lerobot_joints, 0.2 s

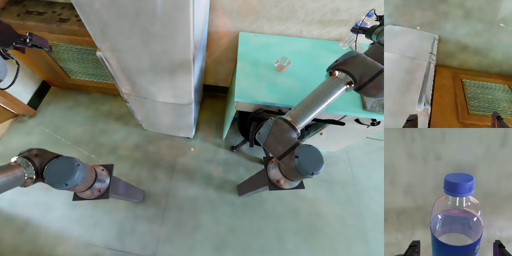R joints 35 -19 38 -164 -53 -203, 819 -1098 139, 86 -18 -47, -20 -98 1, 87. L joints 71 -126 111 -103 -81 -14, 381 504 431, 49 0 -87, 3 100 1, 87. Camera -159 -13 866, 44 -1 -90, -5 -100 -1
{"right_j1.pos": 35.4, "right_j2.pos": -18.7, "right_j3.pos": 38.1, "right_j4.pos": -164.1, "right_j5.pos": -53.2, "right_j6.pos": -202.7, "right_grip.pos": 99, "left_j1.pos": 70.9, "left_j2.pos": -125.8, "left_j3.pos": 111.0, "left_j4.pos": -103.0, "left_j5.pos": -81.0, "left_j6.pos": -14.4, "left_grip.pos": 99}

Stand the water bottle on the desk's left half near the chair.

{"right_j1.pos": 36.2, "right_j2.pos": -14.6, "right_j3.pos": 31.0, "right_j4.pos": -161.2, "right_j5.pos": -53.9, "right_j6.pos": -202.0, "right_grip.pos": 100, "left_j1.pos": 70.9, "left_j2.pos": -125.8, "left_j3.pos": 111.0, "left_j4.pos": -103.0, "left_j5.pos": -81.0, "left_j6.pos": -14.4, "left_grip.pos": 100}
